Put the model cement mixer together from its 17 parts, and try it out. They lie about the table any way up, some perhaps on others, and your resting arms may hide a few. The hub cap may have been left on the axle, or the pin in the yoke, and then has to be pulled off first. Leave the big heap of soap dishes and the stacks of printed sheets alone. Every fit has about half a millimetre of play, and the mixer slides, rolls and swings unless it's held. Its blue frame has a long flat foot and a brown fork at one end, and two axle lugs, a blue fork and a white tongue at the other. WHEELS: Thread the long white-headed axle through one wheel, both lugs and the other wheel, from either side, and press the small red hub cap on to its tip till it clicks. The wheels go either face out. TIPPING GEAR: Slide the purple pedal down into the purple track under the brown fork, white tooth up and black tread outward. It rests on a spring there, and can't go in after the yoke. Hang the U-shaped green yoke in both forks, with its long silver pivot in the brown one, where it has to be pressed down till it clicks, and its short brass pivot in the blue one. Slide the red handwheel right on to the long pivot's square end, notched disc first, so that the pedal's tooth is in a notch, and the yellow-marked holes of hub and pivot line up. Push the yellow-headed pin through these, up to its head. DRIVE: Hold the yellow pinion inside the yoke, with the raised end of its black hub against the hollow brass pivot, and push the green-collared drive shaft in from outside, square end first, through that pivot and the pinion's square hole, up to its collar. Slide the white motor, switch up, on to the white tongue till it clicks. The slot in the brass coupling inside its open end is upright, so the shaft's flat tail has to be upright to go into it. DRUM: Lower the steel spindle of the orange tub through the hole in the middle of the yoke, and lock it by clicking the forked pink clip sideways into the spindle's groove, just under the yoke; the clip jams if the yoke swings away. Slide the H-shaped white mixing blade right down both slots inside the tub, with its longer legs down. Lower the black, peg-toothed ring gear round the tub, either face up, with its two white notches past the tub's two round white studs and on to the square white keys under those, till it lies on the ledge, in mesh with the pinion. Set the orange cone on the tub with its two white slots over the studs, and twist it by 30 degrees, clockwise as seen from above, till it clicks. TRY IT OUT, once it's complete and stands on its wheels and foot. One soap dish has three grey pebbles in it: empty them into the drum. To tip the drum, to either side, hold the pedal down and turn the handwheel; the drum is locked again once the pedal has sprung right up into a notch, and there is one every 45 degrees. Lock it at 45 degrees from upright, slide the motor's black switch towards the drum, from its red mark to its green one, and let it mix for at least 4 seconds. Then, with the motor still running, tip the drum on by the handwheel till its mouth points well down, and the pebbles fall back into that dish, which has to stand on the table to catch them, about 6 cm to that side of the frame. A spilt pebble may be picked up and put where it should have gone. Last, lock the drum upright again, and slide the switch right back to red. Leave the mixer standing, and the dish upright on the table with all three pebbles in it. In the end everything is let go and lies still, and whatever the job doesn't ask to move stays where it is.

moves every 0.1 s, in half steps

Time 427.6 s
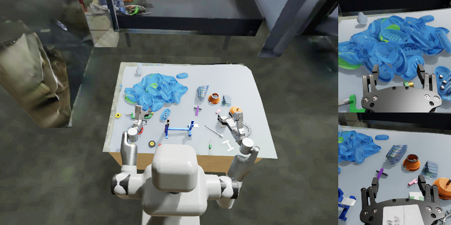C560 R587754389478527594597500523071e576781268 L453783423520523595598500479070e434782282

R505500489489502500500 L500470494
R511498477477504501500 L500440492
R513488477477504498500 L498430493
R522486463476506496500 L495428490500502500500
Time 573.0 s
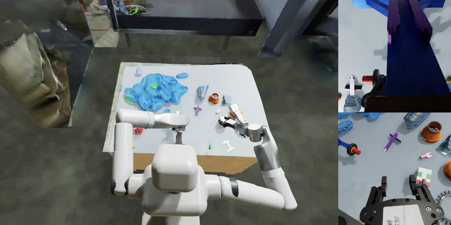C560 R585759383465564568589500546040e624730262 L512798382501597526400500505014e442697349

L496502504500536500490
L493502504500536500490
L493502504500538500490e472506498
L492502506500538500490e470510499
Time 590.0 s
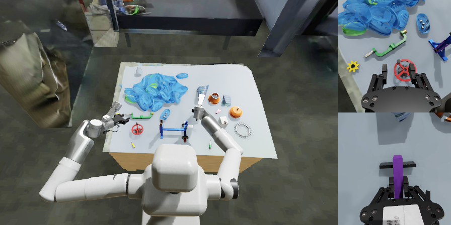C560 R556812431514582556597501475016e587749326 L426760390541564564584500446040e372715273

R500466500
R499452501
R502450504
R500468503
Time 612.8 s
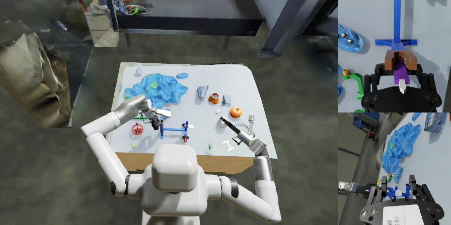C560 R584758383444519581551584516040e614748251 L476789389528596499495500400064e402707336

L496528496
L494526495
L494522492
L496518493
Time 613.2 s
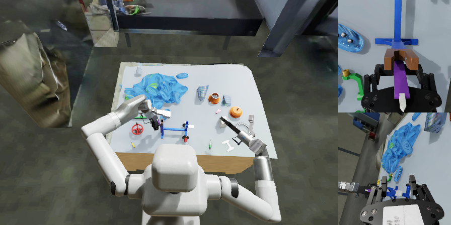C560 R584758383444519581551584516040e614748251 L476790389527596500496501400064e403707337

L497516492
L497516492
L498514493
L498514493
L498514493
L498514493
L498512493
L498512493
L498512493
L498512493
L498512493
L498512493
L498494496
L500474500500500500490
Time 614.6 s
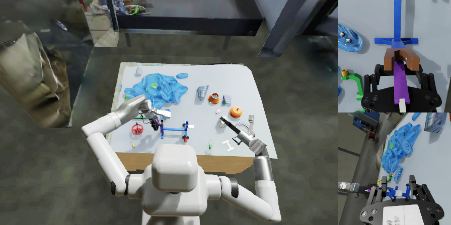C560 R584758383444519581551584516040e614748251 L475790389527596499496500400064e403707337

L500464500
L502462504
L500478503
L500490503
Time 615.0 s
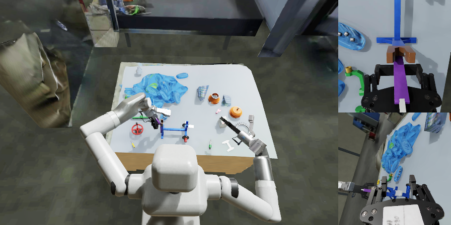C560 R584758383444519581551584516040e614748251 L476785389527596499496500400064e402705336

hold
hold
L494498500500502500490
L489498500499504501490
L487500502
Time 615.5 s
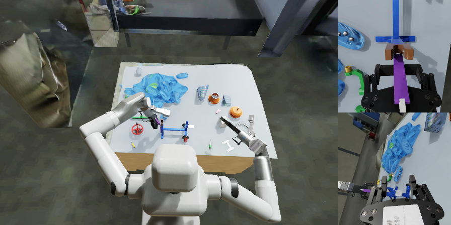C560 R584758383444519581551584516040e614748251 L474785389527596498494500400064e402704336

L492500503
L496500502
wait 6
L511506500
L524512498500500503490
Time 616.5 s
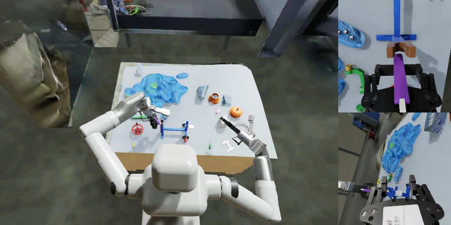C560 R584758383444519581551584516040e614748251 L474785389526597498494500400064e402704336

L520516497
L511514497
L503514500
L504516498
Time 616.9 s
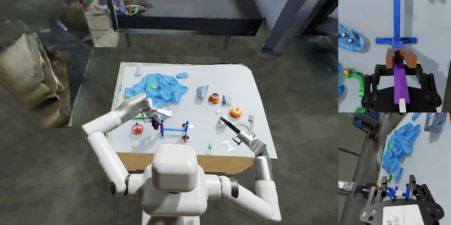C560 R584758383444519581551584516040e614748251 L476788389525597498494500400064e404705337

L504516498
L503516497
L501516499
L501516499
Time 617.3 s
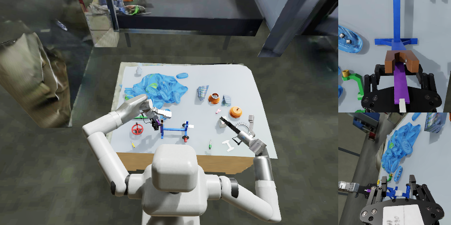C560 R584758383444519581551584516040e614748251 L476790389525597498494500400064e404706338

L503516500e506496503
L504516498e506496503
L501510499
L500510500
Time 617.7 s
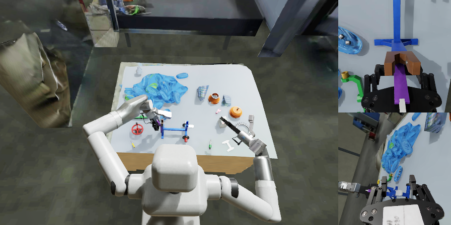C560 R584758383444519581551584516040e614748251 L477792389526597498494500400064e405706338

L500508500
L500508497
L500508497
L500508497
L499508499
L499508499
L500508497
L500508497
L500508497
L499508499
L499508499
L499492499
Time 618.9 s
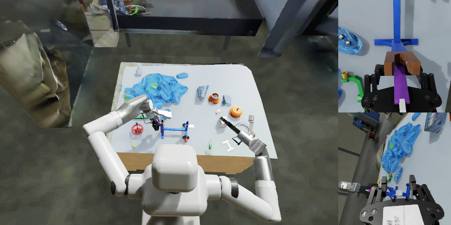C560 R584758383444519581551584516040e614748251 L477792389526597498494500400064e405706338

L500474500
L501464501
L504462501
L503478500
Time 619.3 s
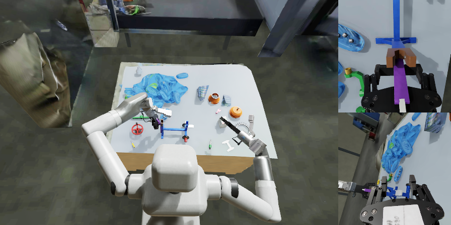C560 R584758383444519581551584516040e614748251 L476786389525597498494500400064e404703338

L503492500
hold
hold
L497498497
L490498496499498499490
